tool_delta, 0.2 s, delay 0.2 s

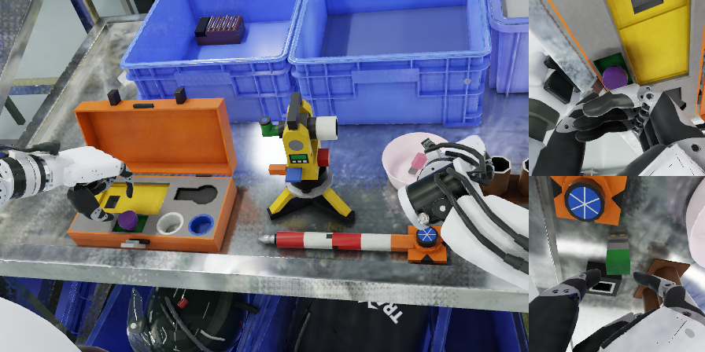R 162 655 504, 36 93 -1, 2 0 100, 30, tips 14 99 191, 12 158 201, -3 112 149, -21 118 147, -39 122 154. L -367 638 572, 39 89 -22, 52 -2 85, 40, tips 74 104 182, 67 169 187, 66 116 142, 83 113 134, 100 129 128. Camera 721, -14 72 67, 98 19 0

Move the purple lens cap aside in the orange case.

R501501495499500500507t500501500i500499500 L501498502501496497506t500500500i500499500
